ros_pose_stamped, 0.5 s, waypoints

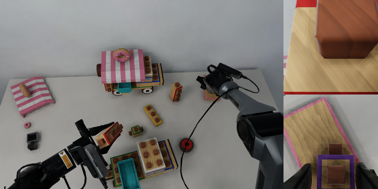R 516 -316 38, 41 -30 -86, -59 -80 0, 44. L 260 86 230, 59 -79 -15, -73 -44 -52, 31. Camera 14 15 800, 54 -3 -84, -5 -100 0
right_pose: {position: {x: 0.5162, y: -0.3161, z: 0.0381}, orientation: {x: 0.917, y: -0.302, z: 0.248, w: 0.080}}
right_gripper: {position: 0.0442}
left_pose: {position: {x: 0.2597, y: 0.0861, z: 0.2304}, orientation: {x: 0.557, y: -0.514, z: 0.641, w: 0.121}}
left_gripper: {position: 0.0311}

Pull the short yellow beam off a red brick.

right_pose: {position: {x: 0.5099, y: -0.3080, z: 0.0586}, orientation: {x: 0.915, y: -0.302, z: 0.256, w: 0.077}}
right_gripper: {position: 0.0525}
left_pose: {position: {x: 0.2559, y: 0.0848, z: 0.2281}, orientation: {x: 0.560, y: -0.508, z: 0.641, w: 0.134}}
left_gripper: {position: 0.0000}
